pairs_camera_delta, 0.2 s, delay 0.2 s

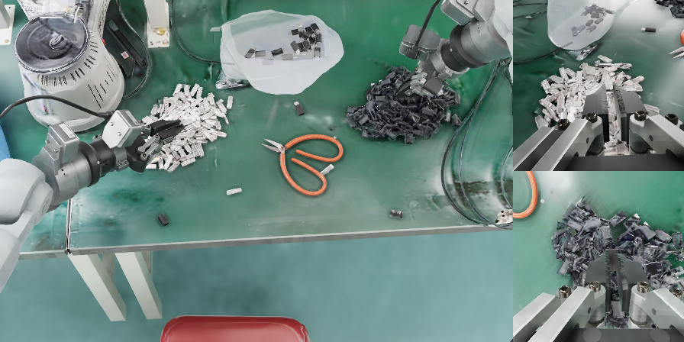R 234 -128 1188, -37 27 89, 41 -81 41, 10. L -127 -73 1187, 69 -34 64, 65 68 -34, 6. Camera 1068, 0 -45 -89

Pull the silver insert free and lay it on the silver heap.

R: position x=+13 y=-4 z=+9 rotation rx=-0.5 ry=+1.2 rz=+0.9 grip=-10 | L: position x=-5 y=+2 z=+11 rotation rx=+0.0 ry=-1.5 rz=-3.6 grip=-6
